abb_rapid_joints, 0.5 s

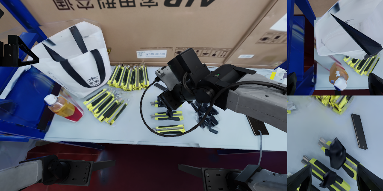R joints 39 90 62 -37 -3 -5, 281 -71 112, 30 31 -90, 71 -71 -1, 62. L joints 13 78 97 -83 7 11, 280 353 308, 45 -2 -89, 0 -100 2, 98. Camera 65 0 556, 44 4 -90, 5 -100 -2
T_ROB_R: MoveAbsJ [38.8,89.9,62.2,-36.9,-3.1,-5.3], vmax, fine, tool0;
T_ROB_R: g_MoveTo 61.8;
T_ROB_L: MoveAbsJ [12.8,77.9,97.2,-83.1,6.5,11.0], vmax, fine, tool0;
T_ROB_L: g_MoveTo 98.0;

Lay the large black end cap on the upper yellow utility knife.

T_ROB_R: MoveAbsJ [38.7,88.7,63.4,-38.2,-2.9,-5.1], vmax, fine, tool0;
T_ROB_R: g_MoveTo 61.9;
T_ROB_L: g_MoveTo 98.2;
